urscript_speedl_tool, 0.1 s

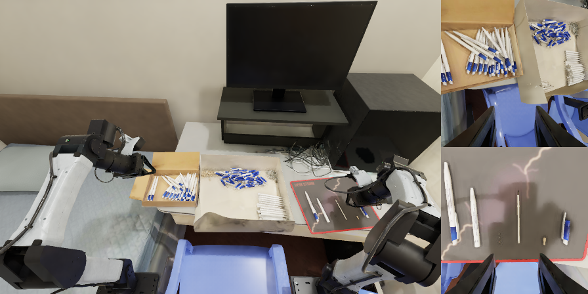R 488 682 356, -2 97 23, 100 0 8, 43. L -268 522 398, 46 82 33, 89 -43 -18, 39. Camera 791, -2 72 70, 100 3 0

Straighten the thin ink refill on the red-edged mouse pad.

speedl(in_tool([0.027, 0.022, 0.102, -0.09, -0.26, -0.02]), a=5) # right
rq_move(164) # right
speedl(in_tool([0.000, 0.000, 0.000, 0.00, 0.00, 0.00]), a=5) # left
rq_move(152) # left
